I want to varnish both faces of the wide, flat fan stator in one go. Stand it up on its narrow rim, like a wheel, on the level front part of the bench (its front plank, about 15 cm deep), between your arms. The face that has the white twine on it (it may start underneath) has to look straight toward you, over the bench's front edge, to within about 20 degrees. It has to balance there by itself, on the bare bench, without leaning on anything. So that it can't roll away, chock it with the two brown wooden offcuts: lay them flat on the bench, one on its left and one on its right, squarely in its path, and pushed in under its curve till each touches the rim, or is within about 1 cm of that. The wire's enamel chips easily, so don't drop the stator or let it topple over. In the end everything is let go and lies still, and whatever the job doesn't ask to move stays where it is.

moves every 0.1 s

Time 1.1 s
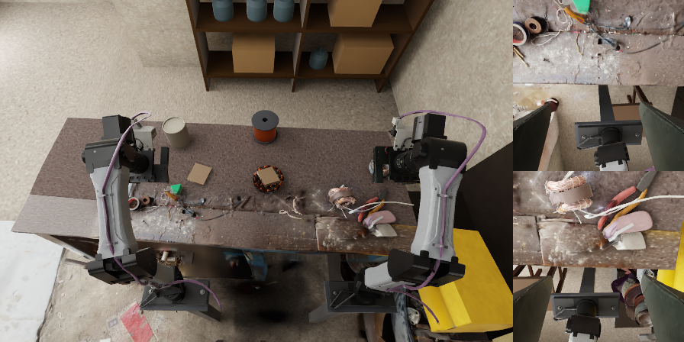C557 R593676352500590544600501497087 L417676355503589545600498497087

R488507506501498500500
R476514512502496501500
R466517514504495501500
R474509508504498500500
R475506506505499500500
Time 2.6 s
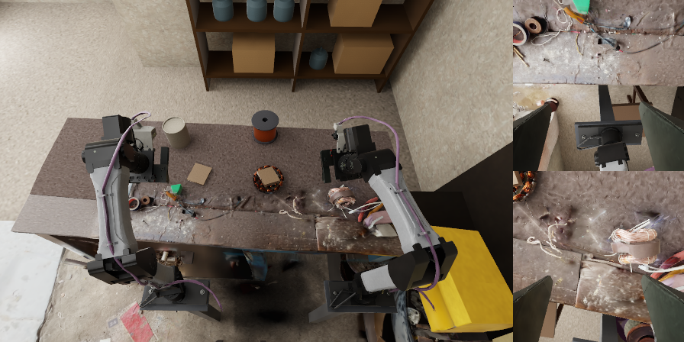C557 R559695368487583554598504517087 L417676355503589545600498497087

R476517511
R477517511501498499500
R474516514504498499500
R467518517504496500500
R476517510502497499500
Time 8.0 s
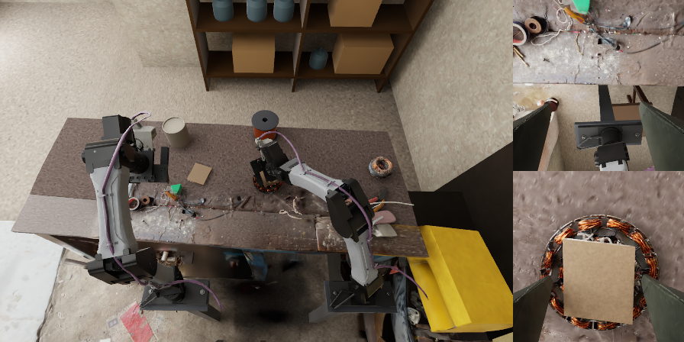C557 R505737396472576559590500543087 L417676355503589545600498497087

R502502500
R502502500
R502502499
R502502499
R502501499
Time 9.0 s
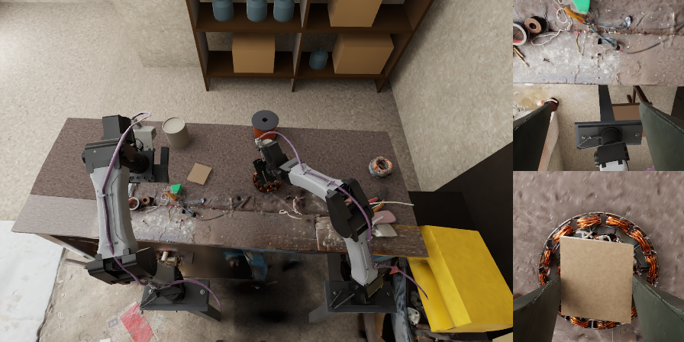C557 R505737396472576558590500543067 L417676355503589545600498497087

R500500501500500500490
R500500501500500500490
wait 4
R502486496502498502490 L512506507501501500500
R504473492504495504490 L524513514501503500500
R505468489505495504490 L526514514502503500500
R510469477505488503490 L527514514502502500500
R515472470505482503490 L528514515503501500500
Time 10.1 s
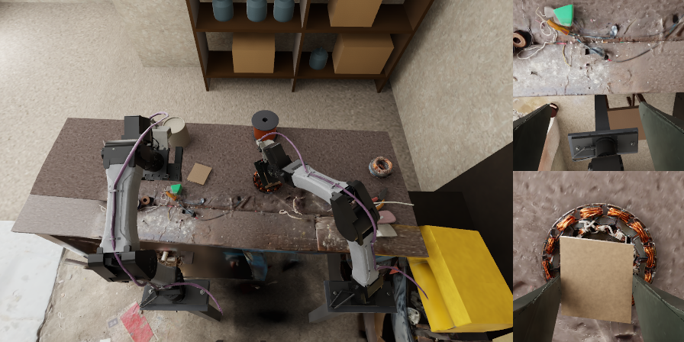C557 R507734392469575558588500547067 L426682361506589546600497492087

R516479469503481502490 L526511513503501500500
R518485467502479501490 L527513513503501500500
R518489464502477501490 L528514516503501500500
R516490466502479501490 L526514514
R515488466502478502490 L526516516501501500500
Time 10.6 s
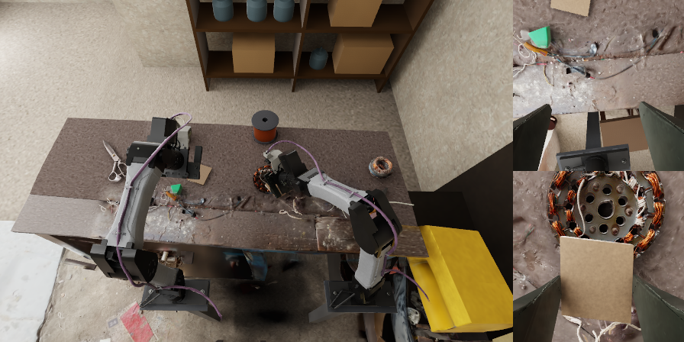C557 R515733380458577549576500565067 L438687367509587549599497487087

R515488463502476502490 L528519519501501501500
R514489466502478502490 L526519517501502501500
R515490463502477502490 L527520516501502501500
R517493460502476502490 L528520518501502501500
R516494462502478502490 L526518516
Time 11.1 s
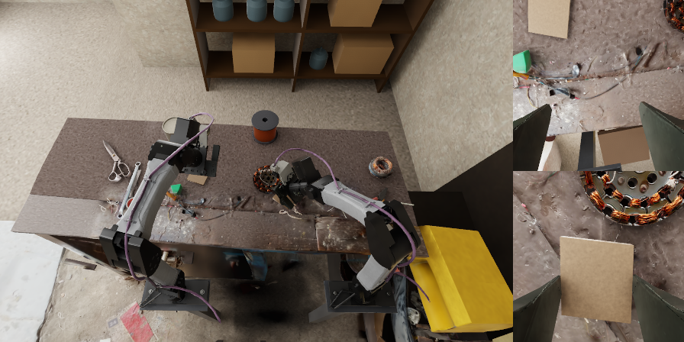C557 R522733368450578538560501580067 L449693373512585551598497483087

R515494463502477502490 L527520516501501501500
R516494460502475502490 L528520518502502501500
R515495463502477503490 L526518516
R514494463503476503490 L527520516501502501500
R515495461502475503490 L529520519502502501500
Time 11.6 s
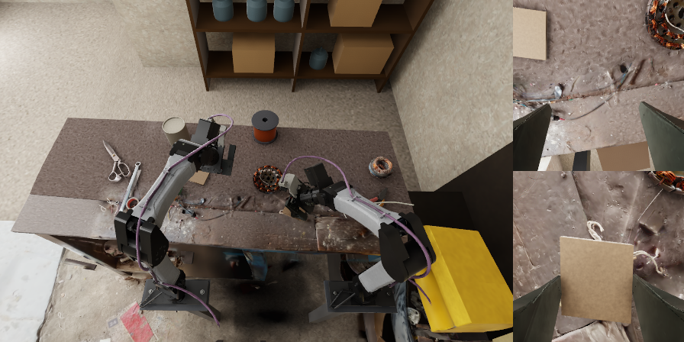C557 R530733354443580521537502593067 L462701381514584552598497478087

R513496463502478503490 L527517517
R512502466503478504490 L528519517501502501500
R512508464503478505490 L530516521503503500500
R512510466502480504490 L528510520504503500500
R506515476502485504490 L531508521505503500500
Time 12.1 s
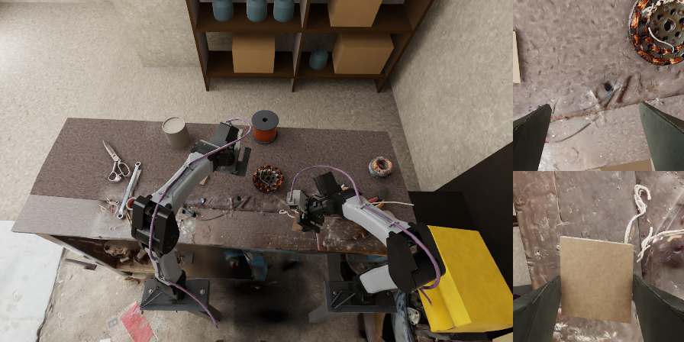C557 R537737343441581507516503599067 L473711386516585551596498473087

R500519486503490505490 L533506525506503499500
R499520490502493505490 L531505524506502499500
R500518488499495504490 L531509523505503500500
R500517488497497503490 L533509524505503500500
R499513489498497504490 L531506523505503499500
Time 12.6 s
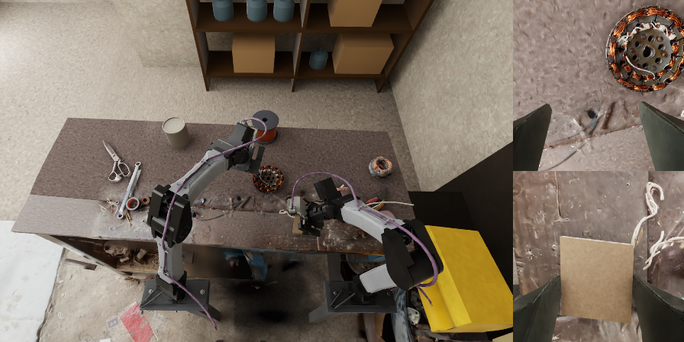C557 R537743342440579507511499599067 L485717393518583553595499469087

R499509489498498504490 L533508523505503499500
R499505489497498503490 L534509525505503499500
R499503489497498503490 L532507523505503499500
R499502490498498503490 L533510522505503499500
R499502490498498503490 L532508522506503499500
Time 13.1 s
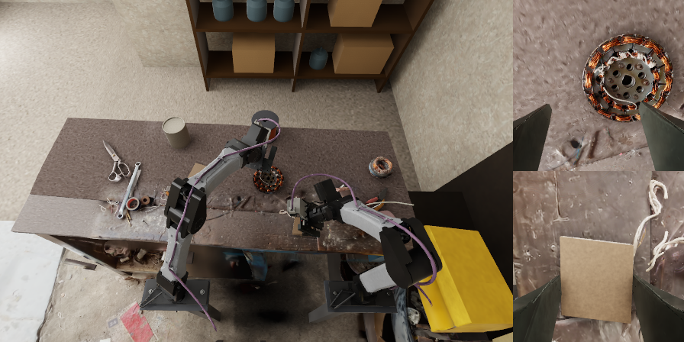C557 R537745342440579507510499599067 L497724400521582554593499464087

R499502490498498503490 L532507522506503499500
R499501492498498503490 L522504515504502500500
R499499495500498503490 L519502515504502500500
R499498498 L517500515504501499500
R499498499 L517501514504501500500
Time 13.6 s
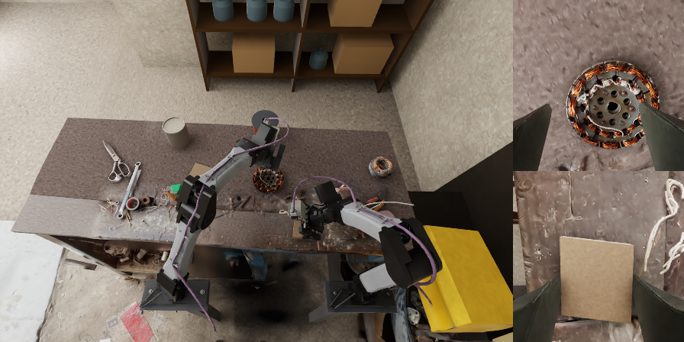C557 R537746339438578503509503600067 L504727404523580555593499462087

R499497501 L516503510503502500500
R500497502 L515503508503502500500
R500498501 L513502508503502500500
L513500509503502500500
L513500509503502500500
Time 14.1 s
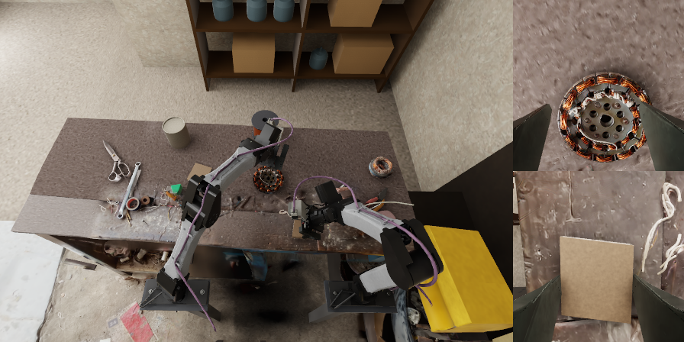C557 R536745339437577504508501600067 L508729407525579556592499461087

L513501508503502500500
L510501505
L507501504
L506499504
L506498504
L506498504
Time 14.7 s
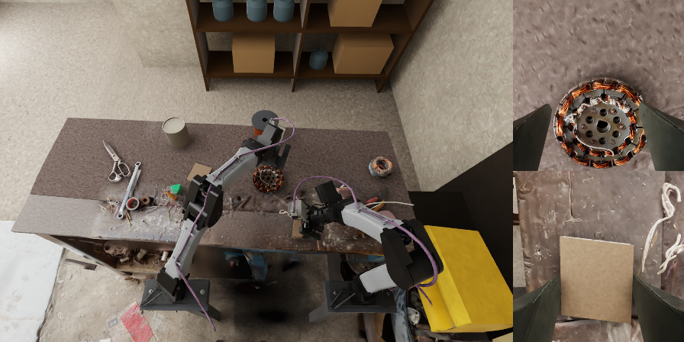C557 R536745339437577504508501600067 L510730407525579556592499460087

L505498504
L504499503
L502500502
L501500502
hold
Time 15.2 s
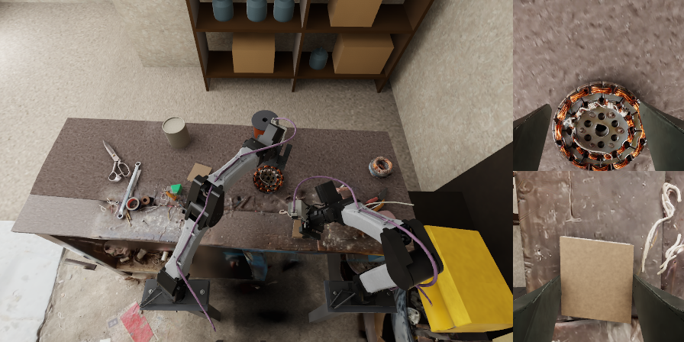C557 R536745339437577504508501600067 L511729408525578557591500459087

hold
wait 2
R500502500499500499490 L506509507
R500503500 L511519513
R500503500498500499521 L511531513
R500503500498500499521 L509537510499501501500
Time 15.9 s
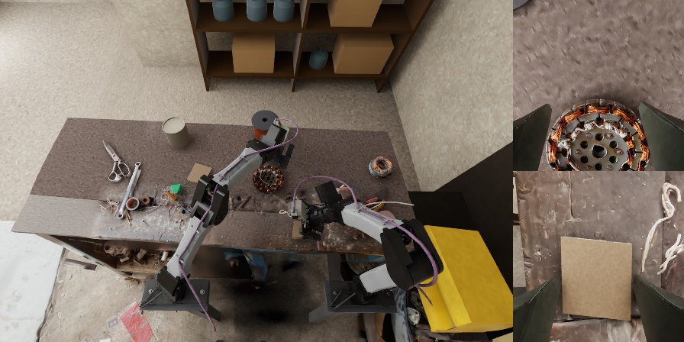C557 R536745339437577504508501600079 L514736412525578557591500459087

R500503501499500499516 L506532506
R500503501 L504524503
R500497501501500500500 L500513495499500501500
R500491501504500501500 L495511486496500502500
R500477501510500504500 L489512477493500504500
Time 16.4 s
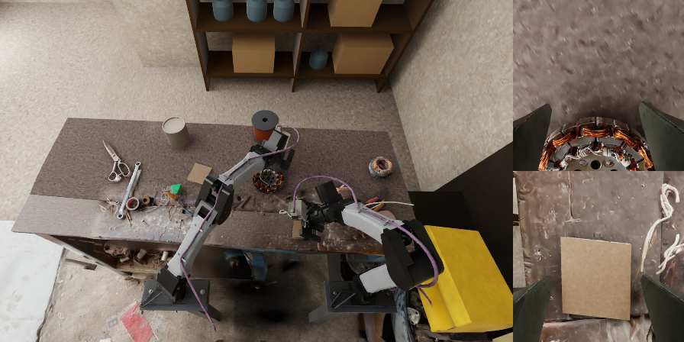C557 R536745340437577505508501600086 L516744414525578557591501459087

R500464501515500506500 L488505474492500504500
R493471495508507508479 L486496469491500503500
R486486488499514510479 L484496462489500504500
R482500480489519511487 L482497455488500504500
R481503475484522511500 L481499452487500504500
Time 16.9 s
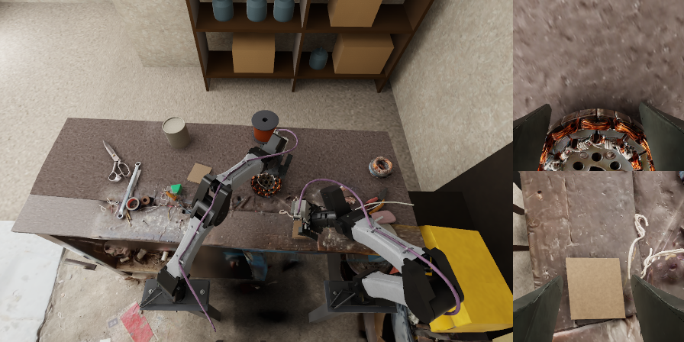C557 R531734338428566521519490598066 L511745406521583552591502459088

R482501477483524511500 L480500450486500505500
R482500478482526512500 L480503449485500505500
R483502479482526512500 L480504448484501505500
R483503480482527512500 L479506447484501505500
R484503482482528511500 L478506447484501506500
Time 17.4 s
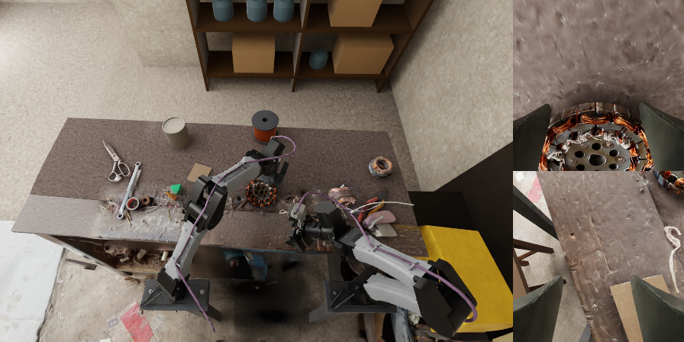C557 R521733330423556530542509590066 L506745393516589542592502460088

R484502484483528511500 L478507446484501506500
R485501487484529512500 L478507446483501505500
R486501488484530512500 L477506445483500505500
R486501490484530512500 L477506445483500505500
R486500492485531512500 L478505444483500505500
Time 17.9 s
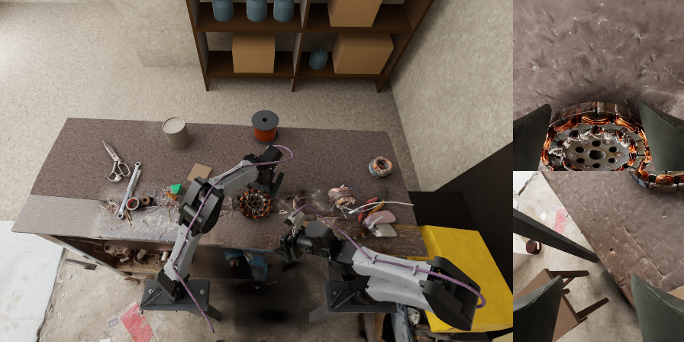C557 R512731321423549541560532573066 L499746380510595531591504460088

R486500493486531513500 L479504443484501504500
R487503493487531512500 L479504442484501504500
R489505495487532512500 L479503441485500503500
R489503496487532512500 L479502442485500503500
R488500497488532513500 L480501442486500502500
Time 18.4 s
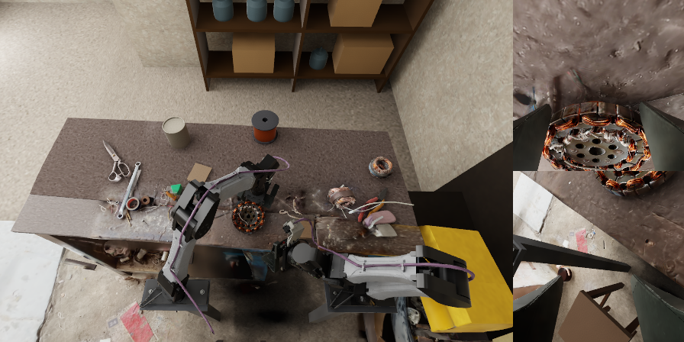C557 R504733313431548554572551547066 L492748367504598521591505459088

R484493498490532515500 L480501443487499502500
R479486499491532518500 L481500444487499501500
R478485500491532519500 L481499446488499501500
R481489500492531520500 L482498449488499501500
R481491500493530521500 L483498450489499501500
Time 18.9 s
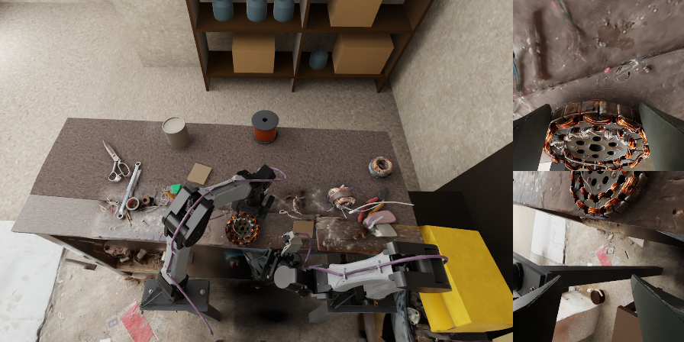C557 R496733308441546566573565520066 L487748355502599515591505458088

R482494502494528523500 L487498460490499500500
R481496503495527524500 L490498467491499500500
R483500505496525526500 L494498477492499500500
R483502505497523527500 L496498482492499500500
R486507508499521527500 L496498482492499499500
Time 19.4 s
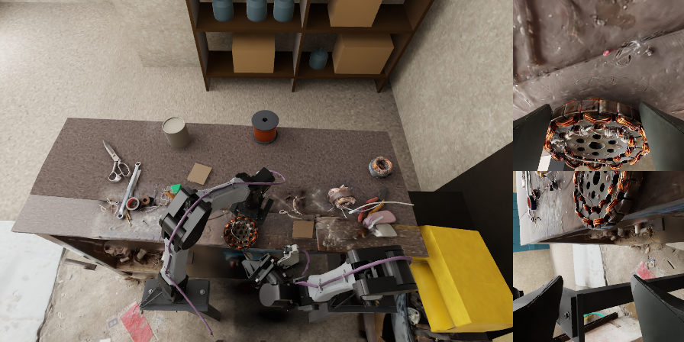C557 R488737307450537578552585493066 L486747351501599513591505458088

R487511509501519526500 L496498482492499499500
R491514510502517523500 L497499483493499499500
R495514509503515519500 L497499483493499499500
R497511508504513515500 L496499483493499499500
R500506506504510509500 L496499483493499499500
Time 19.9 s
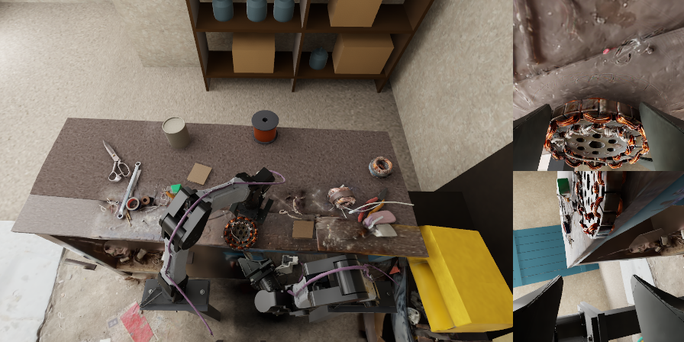C557 R483743310454523586523596487066 L486747351501599512591504458088

R501506505503509507500 L497499484493499499500
R499504504503508508500 L497499486494499499500
R498507503503507508500 L499499491497499499500
R500509503503507506500 L499500494
R501510503503507505500 L500500495
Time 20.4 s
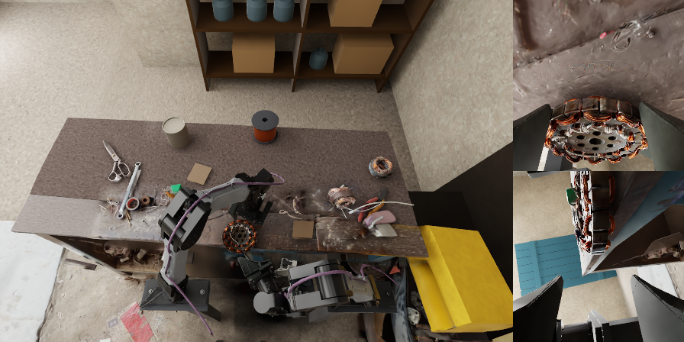C557 R481745311457517589511599487066 L485747348501600507591502458088

R500508503503507506500 L500500497
R501507502503506504500
R503505501502505500500
R503503500502504499500
R503501500502503500500
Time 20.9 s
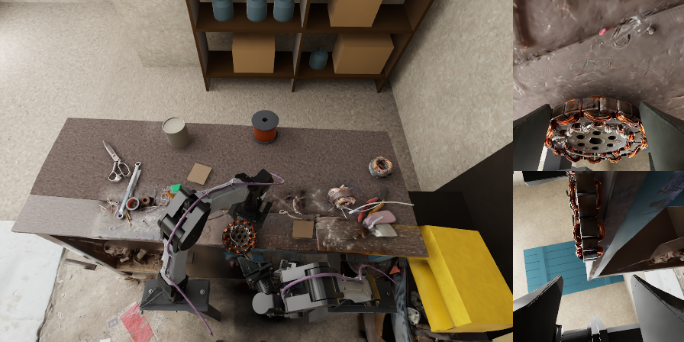C557 R481747312459514590507599487066 L485747347501600507591502458088

R502499499502503501500
R502501499502503500500
R503502500502502499500
R502502501
R502502501
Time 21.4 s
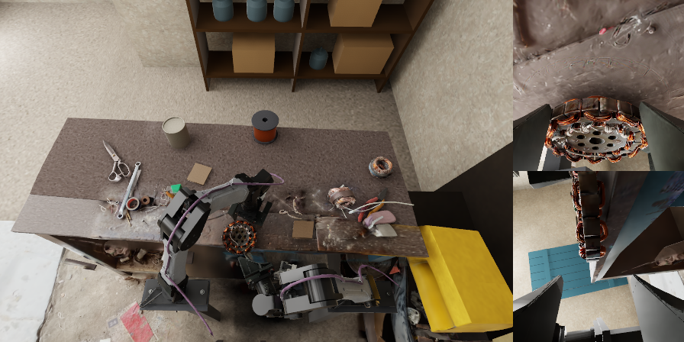C557 R481747312461512591505599489066 L485747347501600507591502458088

hold
hold
hold
hold
R500500507500502499490 L504487507
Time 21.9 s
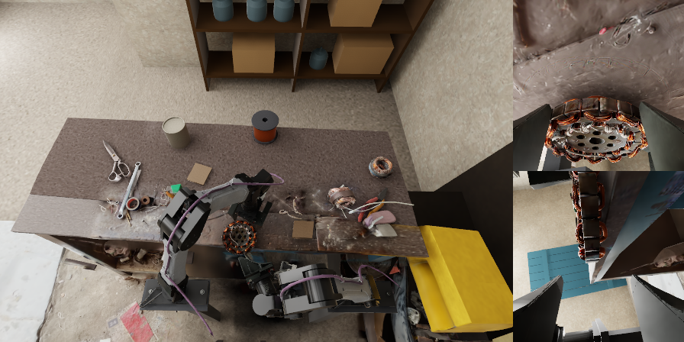C557 R481747312461512591506599489064 L485747347501600506591502459088

R501500514501504500490 L507475515
R501499513500503500495 L508476516
R502500516501504500500 L508471526505501498500
R502500518501504499500 L501467530507501499500
R502501519501505499500 L499460535509501499500
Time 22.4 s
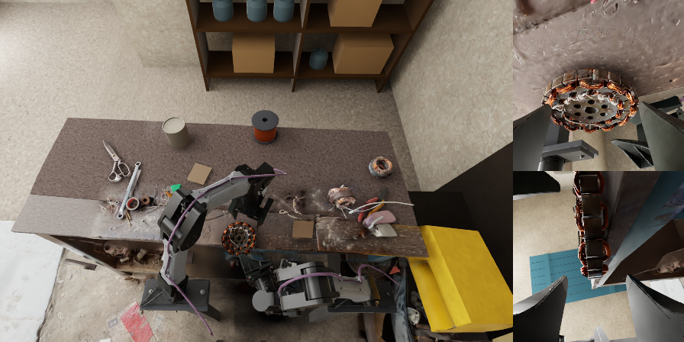C557 R481747315464511592505599490057 L486738345500600499592499460087

R502501519501505499500 L489468544513501498500
R501499519501505500500 L478475552515501497500
R502499519501505500500 L468479554516502498500
R502500515501504500492 L466479556518502498500
R501500509500502500492 L465480555519503498500
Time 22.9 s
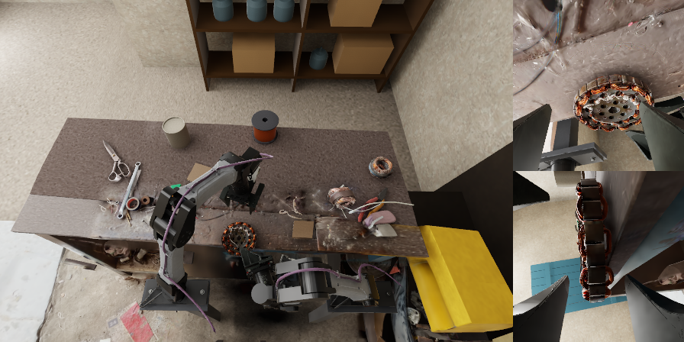C557 R482747320469510594505600491052 L478730357506600507593497464087

R501501506500501499494 L463483553519504499500
R500500506 L470488540515504502500
R500500505 L468489538513504503500
R501499505 L466489541514503502500
R500499504 L459487548516502502500
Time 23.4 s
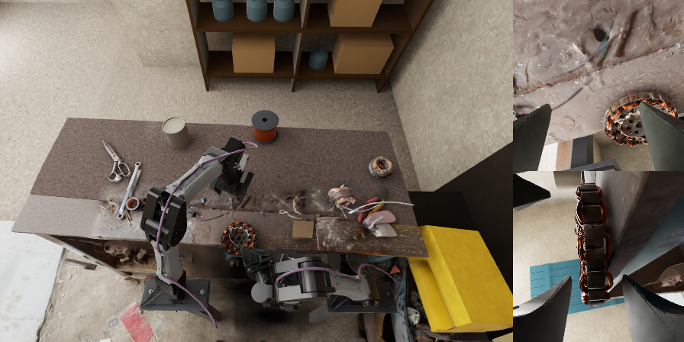C557 R482747321469510595505599491049 L471729368510598517593497463087

R499499502 L466487538514502503500
R499499501500500501460 L467487537514503503500
R498499500500500501460 L466487540515503502500
R499499500500500501470 L460486545516502501500
R499499500500499500471 L465487536513502503500
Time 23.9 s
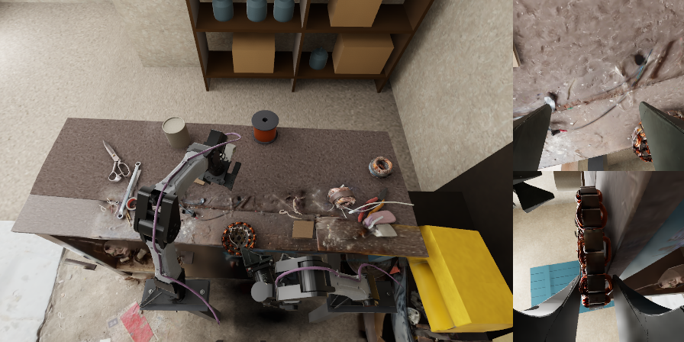C557 R482747322470510595505599491030 L459728380514595528594497465087

R499499500500499500471 L466490535515502503500
R499500500500499500471 L467492537517502502500
L463492537518501501500
L465491532515500502500
L470491528514501503500
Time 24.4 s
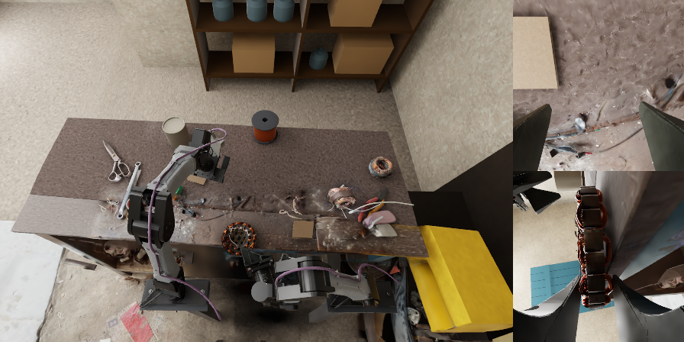C557 R482747322470510595505600491030 L451729389518590541594497466087

L475492526514501503500
L475492524514501503500
L475491522512500504500
L477490521511500504500
L478489521511500504500
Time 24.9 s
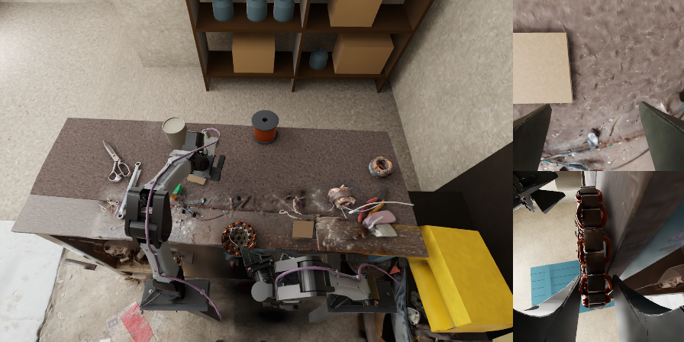C557 R482747322470510595505600491030 L447731393521586547594496466087

L478489521511500505500
L478489520511499505500
L478489520511499505500
L480488518510499505500
L481487516509499505500
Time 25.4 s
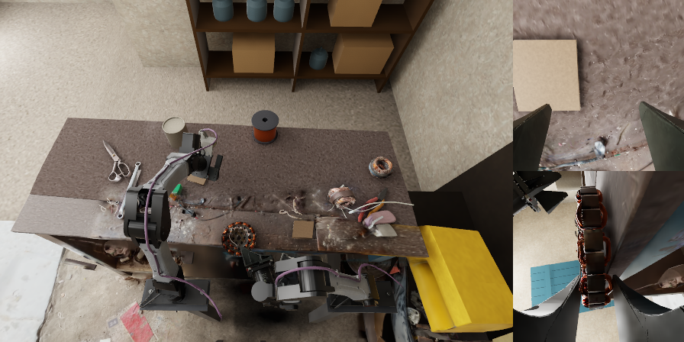C557 R482747322470510595505600491030 L445732395522583551594496466087

L483486516508500506500
L483485515508500506500
L483485516508499506500
L483485516508499506500
L485486514507499506500
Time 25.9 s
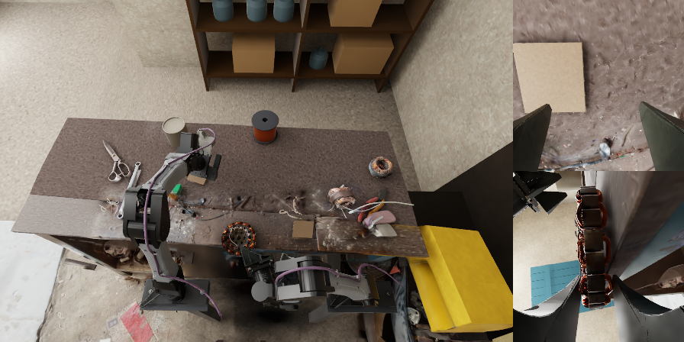C557 R482747322470510595505600491030 L444732396522582552594497465087

L489488512506499505500
L493490510505499503500
L495492508503499502500
L497494505
L499497502
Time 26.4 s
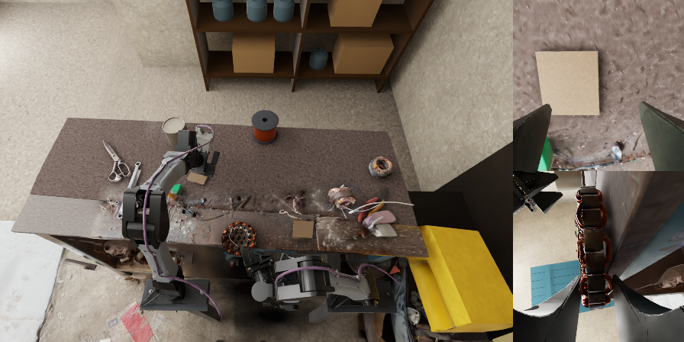C557 R482747322470510595505600491030 L441729400518580557594503466087

hold
L501502498
L501502498
L501502498
L501502498
L501502498
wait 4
R503495501499497499490 L492505506503500498500
R505490503498493499490 L484509512506500497500
R507487504496489498490 L477515515508500497500
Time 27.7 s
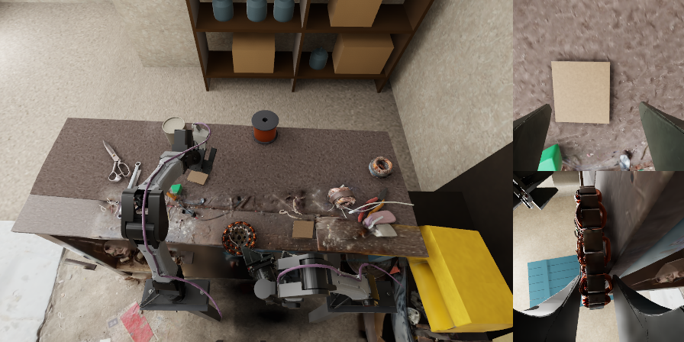C557 R483746323465512593507599490030 L437727404517575564595505469087

R507486504494488498490 L477525510506502497500
R507483505492488498490 L488525502502504497500
R506481505490489499490 L498525496497505498500
R505479505488490498490 L505524493495505498500
R504477505486490499490 L506523494495504499500
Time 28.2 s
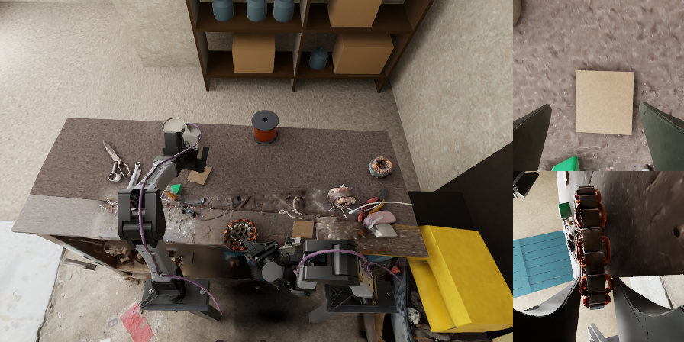C557 R486743326453526585519596481030 L432727407518570569595505470087

R503474506485491498490 L505523494495504499500
R501472506483492498490 L505524494495504499500
R497469507482493497490 L504521495496503499500
R492466509482493497490 L502514496497502499500
R490464511482494497490 L501505499
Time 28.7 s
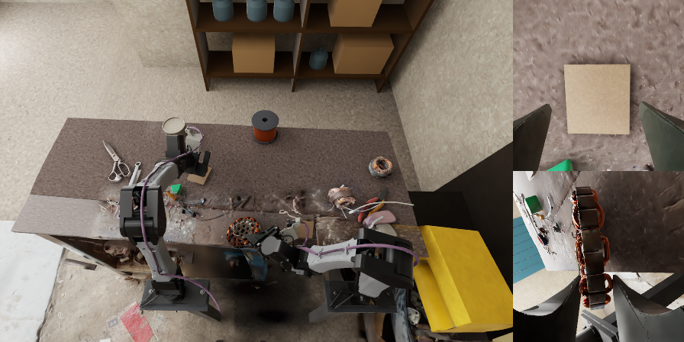C557 R489737329451554569539584462030 L433733405521573565594503466087

R489464511482494496490
R495464511483494495490
R500464511484494494490
R509465510486493493490
R513465511487493493490
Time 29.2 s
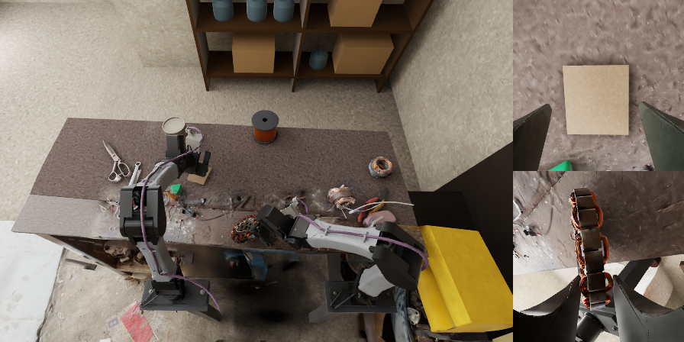C557 R494730333462582543559558443030 L433733406522572565594503466087

R518466512487493493490
R519467514488493492490
R517470516489493492490
R513473517492493493490
R505476515496495497490
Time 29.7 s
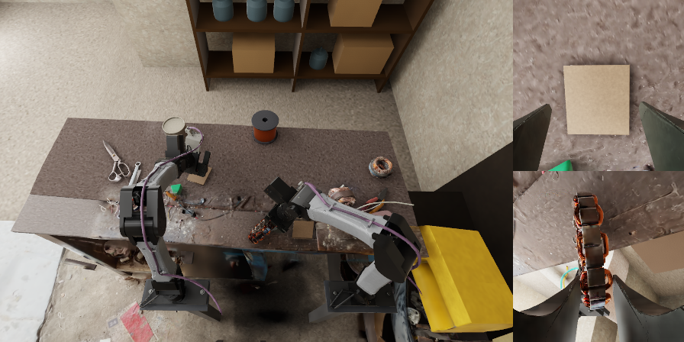C557 R507725336477595519574530439030 L433733406522572565594503466087

R503477514497495497490
R502478514497495496490
R502478515497496496490
R498480514500497499490
R497480514499497497490
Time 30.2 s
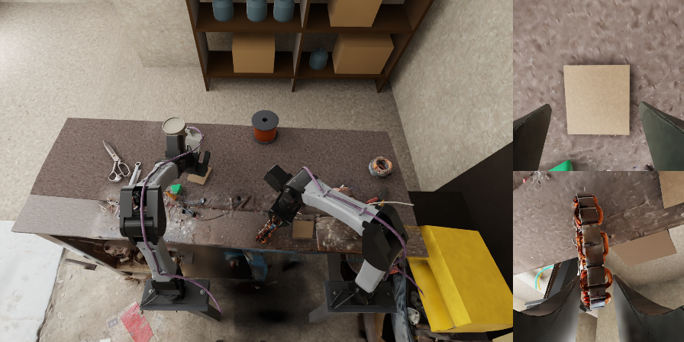C557 R511724338487599507581515444030 L433733406522573565594502466087

R497480514498497495490
R497481516498497494490
R493482516499496494490
R490483516499495492490
R489484514501496495490
